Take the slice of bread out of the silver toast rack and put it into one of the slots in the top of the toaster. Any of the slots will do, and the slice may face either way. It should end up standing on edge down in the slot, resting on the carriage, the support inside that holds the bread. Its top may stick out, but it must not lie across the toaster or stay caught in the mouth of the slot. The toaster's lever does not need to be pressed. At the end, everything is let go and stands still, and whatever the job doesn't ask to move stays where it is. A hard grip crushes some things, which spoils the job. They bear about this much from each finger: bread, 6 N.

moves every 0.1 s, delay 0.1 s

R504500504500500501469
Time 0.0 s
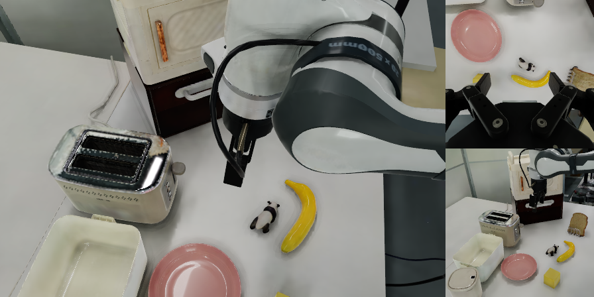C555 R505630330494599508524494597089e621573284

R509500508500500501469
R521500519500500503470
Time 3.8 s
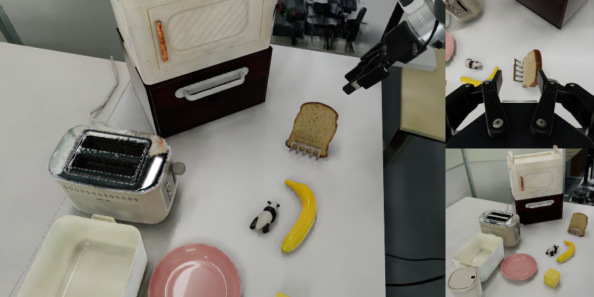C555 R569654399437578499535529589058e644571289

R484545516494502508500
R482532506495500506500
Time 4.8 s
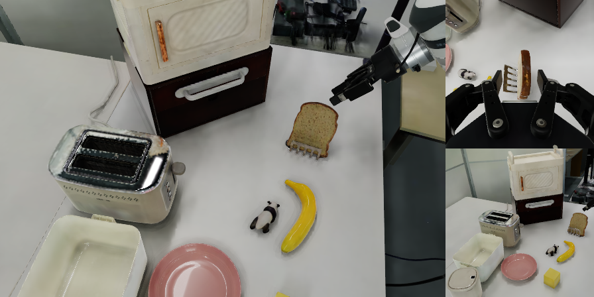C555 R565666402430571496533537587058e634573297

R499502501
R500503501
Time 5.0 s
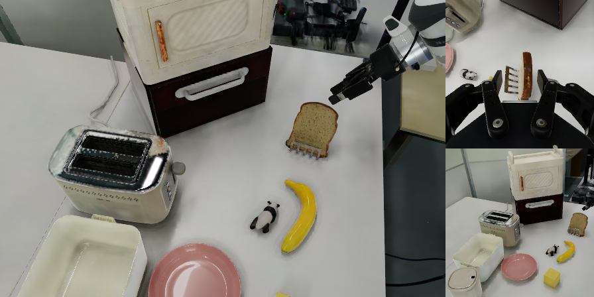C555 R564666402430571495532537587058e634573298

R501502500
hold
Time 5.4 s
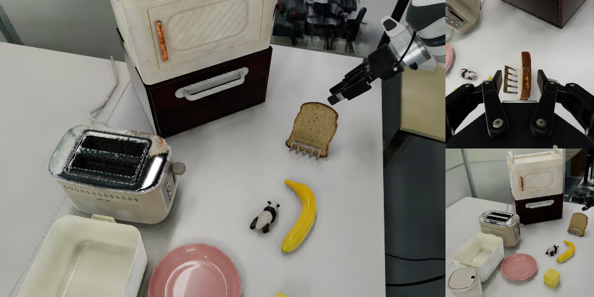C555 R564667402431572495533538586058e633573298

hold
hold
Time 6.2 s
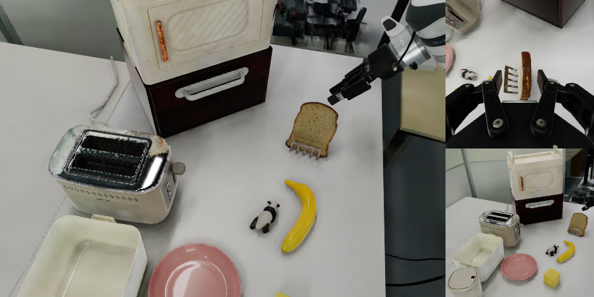C555 R564667402431572495533538586058e633573298

R484533493501501500500
R481537495
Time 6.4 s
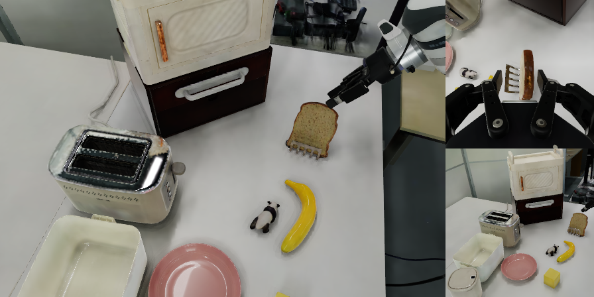C555 R562671400432573493533539586058e631573299

R484533498503502501500
R488527500504501501500
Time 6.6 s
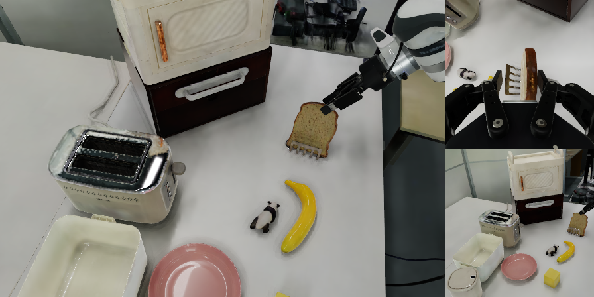C555 R560676399432573493533540586058e629574300

R493517502504501502460
R496510504504502502460
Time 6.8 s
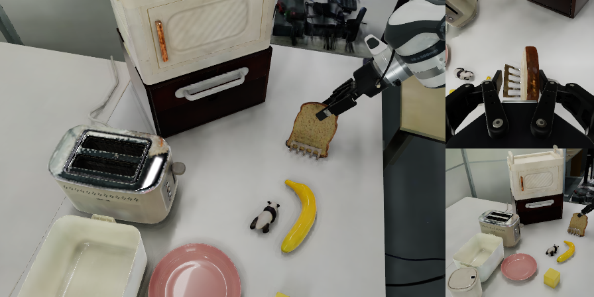C555 R558678398432573492533540586057e628574301

R498506504504502502460
R498504504504502502478
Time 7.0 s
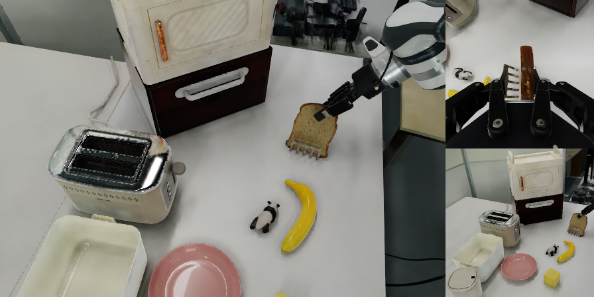C555 R558679398432573493533540586023e627575301

R498504503504502502494
R498504503504502502500
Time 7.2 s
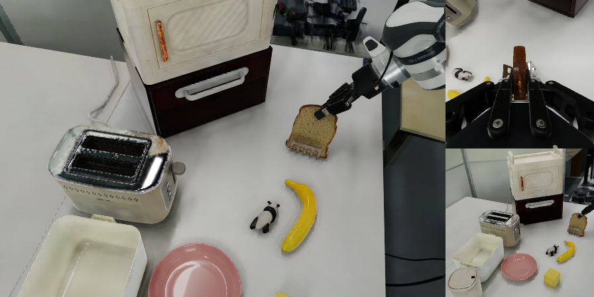C555 R558679399432573494533539586018e627575301

R498504502503501501500
R499503500
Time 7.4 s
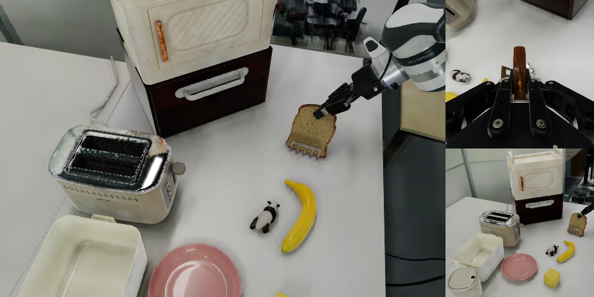C555 R558679399431572495534538586018e627575301

hold
hold
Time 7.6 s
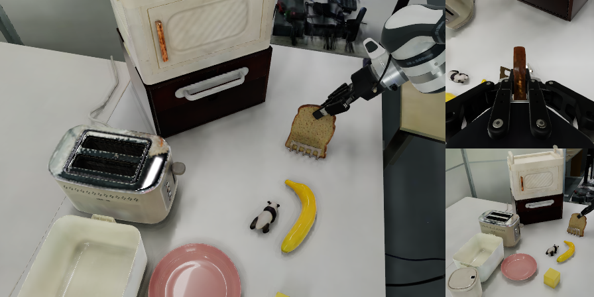C555 R557680400431572496534537587018e627575301

hold
hold
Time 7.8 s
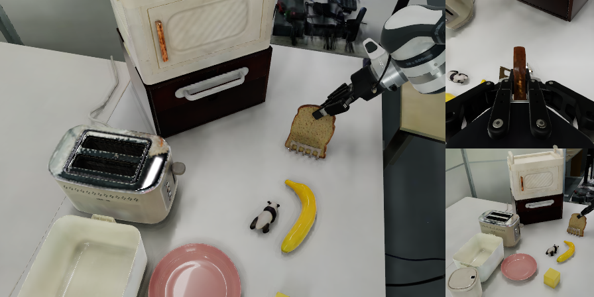C555 R557680399431572496534537587018e627575301

R501495499
R502489500
R502474501502500499500
R503460501503500498500
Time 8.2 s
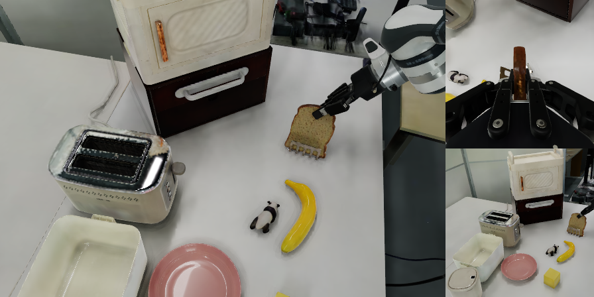C555 R557679400431572497533536587018e628574300

R503447500506500497500
R502440499508500496500
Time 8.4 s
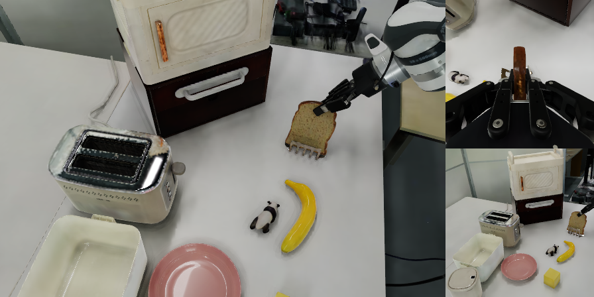C555 R557673400431573499533533588018e631573298

R502447497507501497500
R501459496504501497500
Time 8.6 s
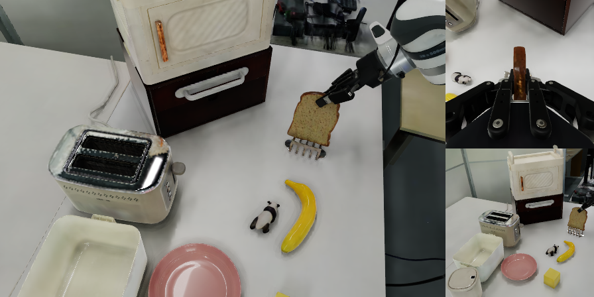C555 R557664401432573502533528590018e635572294

R503477495
R503491496499501497500
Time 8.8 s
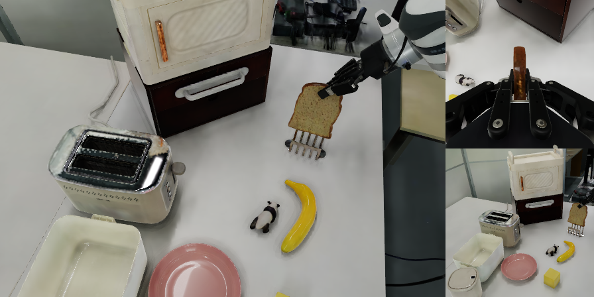C555 R557659400432573504533526591018e639571292

R503498498499501497500
R503500499498501497500
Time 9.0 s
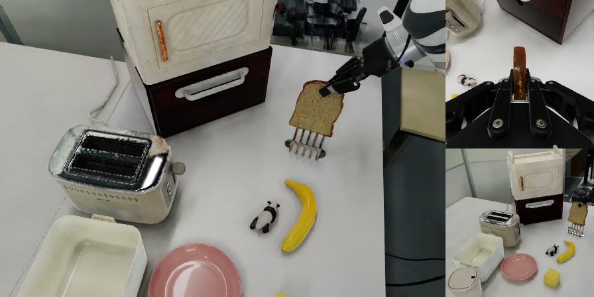C555 R557659400432573504533526591018e639571291

R502500499498501497500
R502499500499501497500
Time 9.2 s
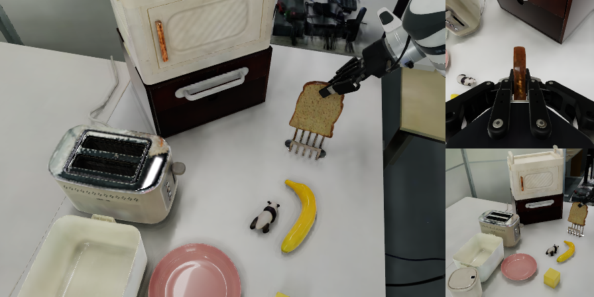C555 R557659399433574504534526591018e639571291

R502498500
R501497501
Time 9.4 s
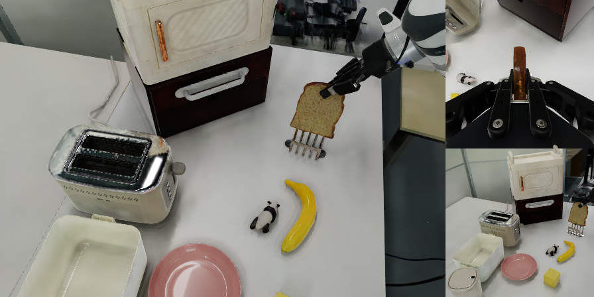C555 R558660399434575504534526590018e640571291

R501497501
R501498502
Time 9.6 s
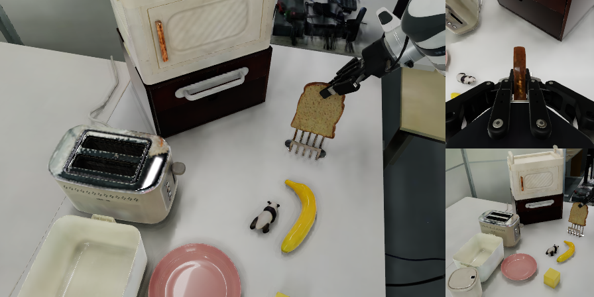C555 R558659399434575504535526590018e640571291

R500499502
hold
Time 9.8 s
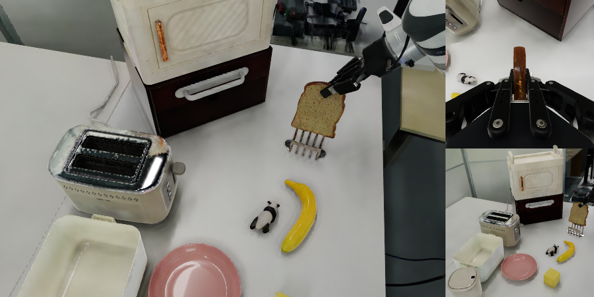C555 R558659399434575504535526590018e640571291

hold
hold
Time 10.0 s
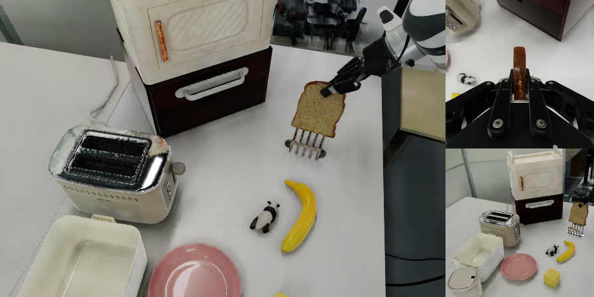C555 R558659399434575504535526590018e640571291

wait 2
R500494501
R499488500
R495473498
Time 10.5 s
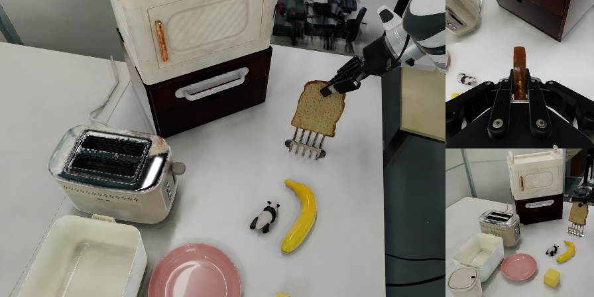C555 R558658400434575505535525590018e640571291

R490460494501499500500
R475448486501497500500
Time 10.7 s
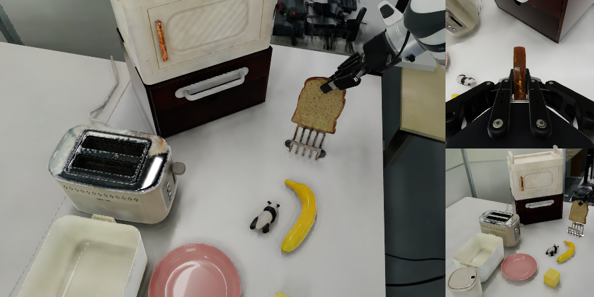C555 R557654401435576506536524590018e641571290

R463441478502496500500
R448446471503495500500
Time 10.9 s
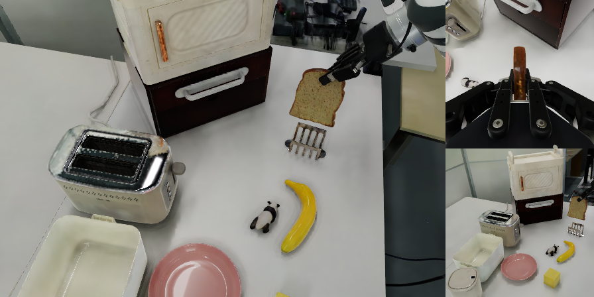C555 R552645399435575507535522591018e642571289

R439453468503495499500
R433465467504495499500
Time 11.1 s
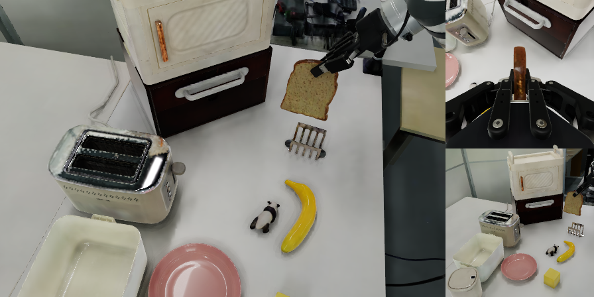C555 R543636394434575506532521592018e643570287

R430473469505496498500
R428481471506496498500
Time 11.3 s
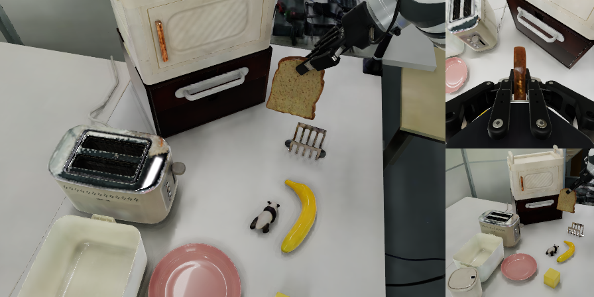C555 R533631388434575506530518594018e642570286

R426486473506496497500
R424491475506497497500
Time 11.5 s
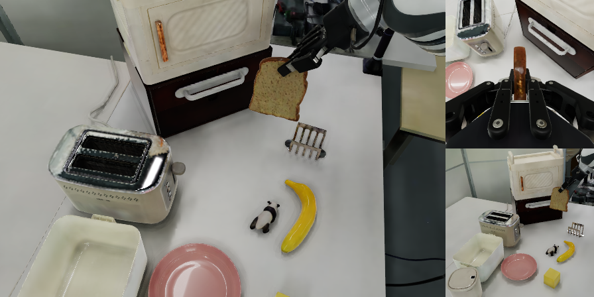C555 R522627383434575507528515595018e639570286

R422495477507497497500
R420498478507497497500
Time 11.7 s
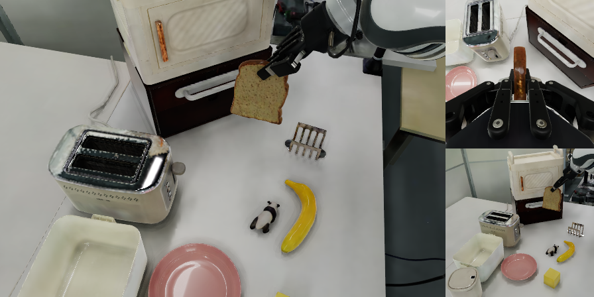C555 R511625377435576508526512596018e635571287

R419499478506496497500
R419501479506497497500
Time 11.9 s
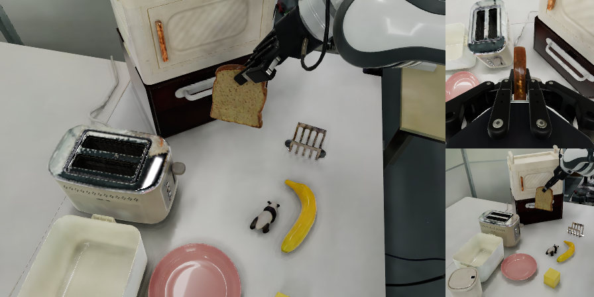C555 R499624372436576509524508597018e630571288

R418502480506497498500
R417504480505498498500
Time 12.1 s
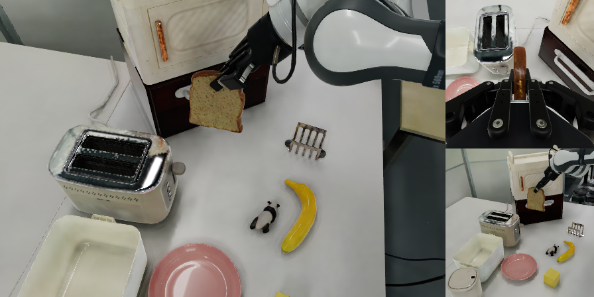C555 R488623367436576511522505597018e623573289

R416505479504498498500
R416506480503499498500
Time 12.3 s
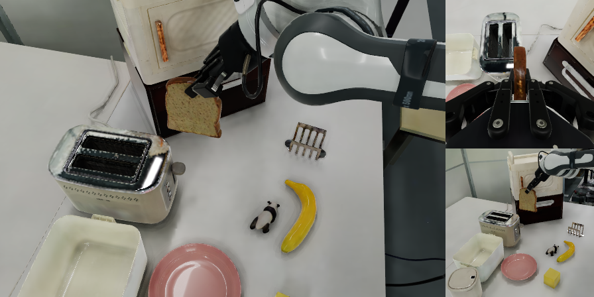C555 R476622362437576511520503598018e617575290

R415507480
R415510481
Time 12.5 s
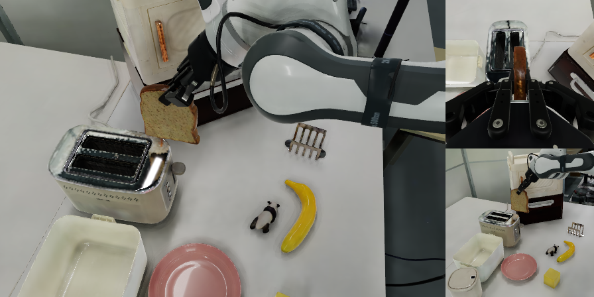C555 R465622358437576512520501598018e609578291

R416512481
R425515484
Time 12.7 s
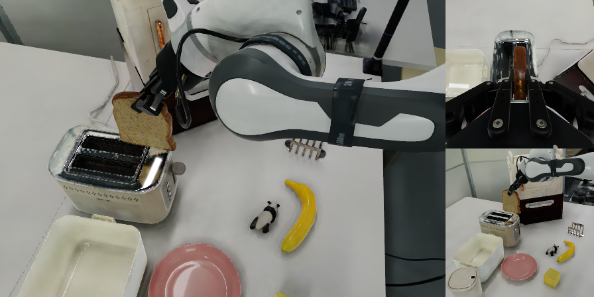C555 R453622353436576513520500598018e601582292

R434516487
R451516494
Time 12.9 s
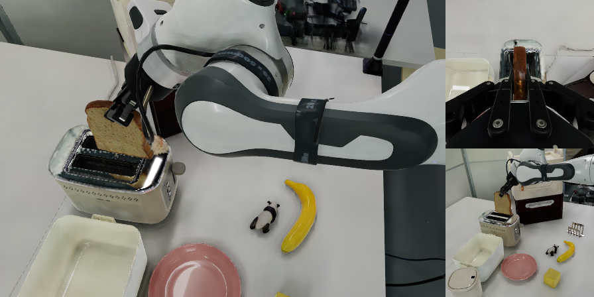C555 R443624349436576513520500598018e593587292

R464515499
R479512504
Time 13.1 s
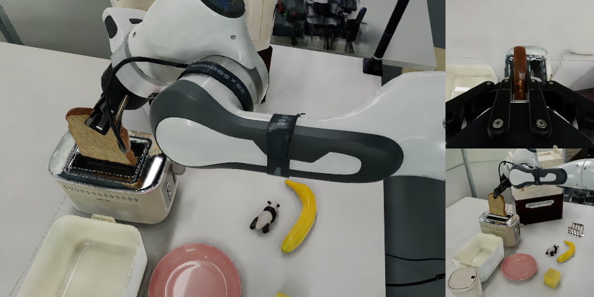C555 R437625347436576513520500598018e588592293

R490510506
R496509506
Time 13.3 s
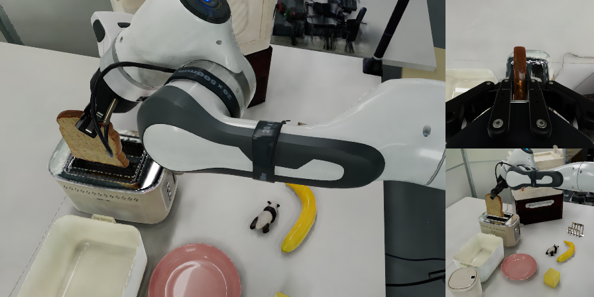C555 R434625347436575513520500598018e585594294

R500509506
R501509506499499497500
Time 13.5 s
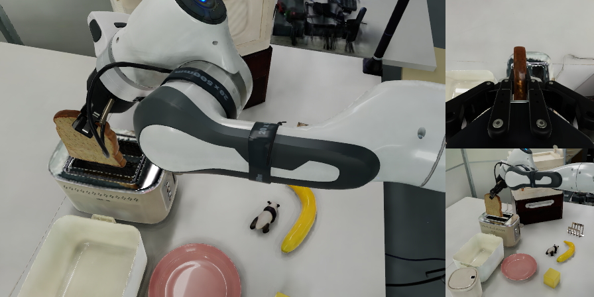C555 R434625347435575514520500598018e585595294

R502511507499499497500
R501510507
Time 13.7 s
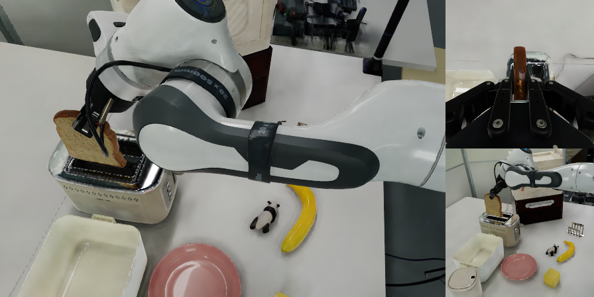C555 R434626347437576513520500598018e584595294

R500507505
R500503501
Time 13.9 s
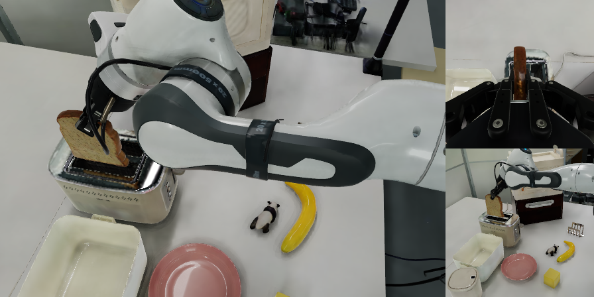C555 R434627349438577513521500598018e584596295

hold
R500499497
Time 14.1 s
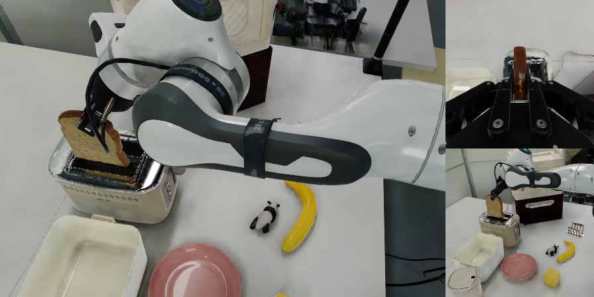C555 R434628349438577513521500598018e583597295

R501499498
hold
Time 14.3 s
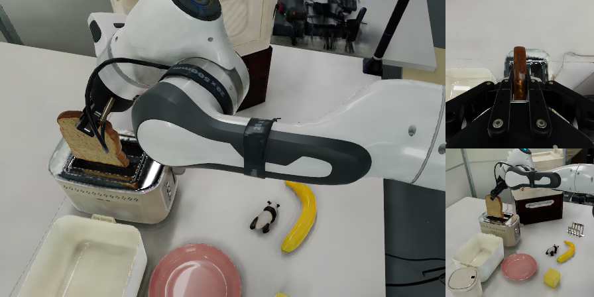C555 R434627349437577512520500598018e583597295

hold
hold
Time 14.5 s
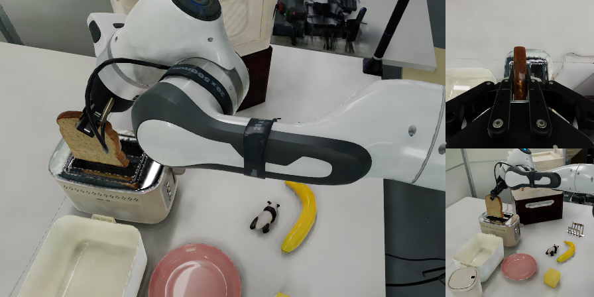C555 R434627349437577512519500598018e583597295

hold
hold
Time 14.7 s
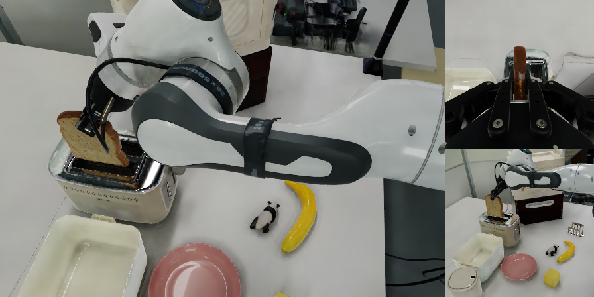C555 R434628349437577512519500598018e583597295

hold
R501503499
R500506499
R500510499500499500500
R500514500
R500519500
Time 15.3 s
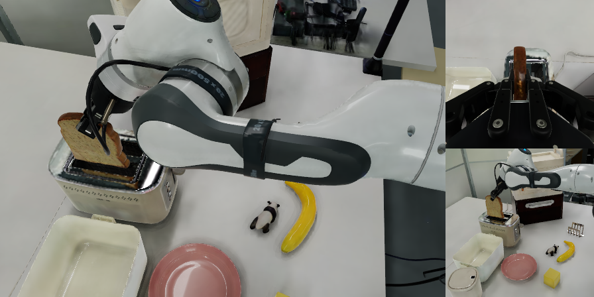C555 R434629348438578512519500598018e583597295

R499522501
R498529501
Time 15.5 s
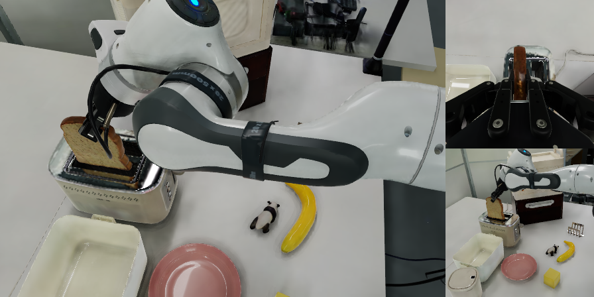C555 R434633349439578512518500598018e583597295

R498535500
R499538500
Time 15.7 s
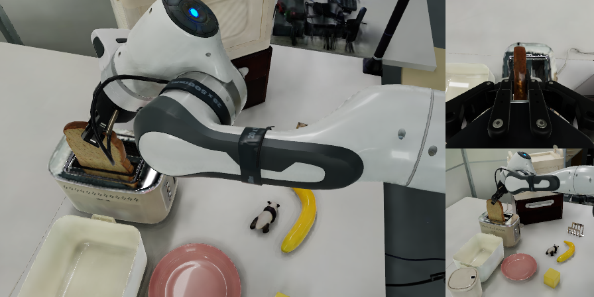C555 R434637349439578512518499598018e583597295

R499537500
R499531500
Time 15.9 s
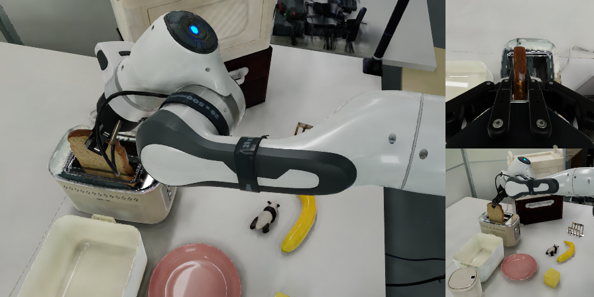C555 R434643348439578512518499598018e583597295

R499525501499500503500
R498520501499500503500
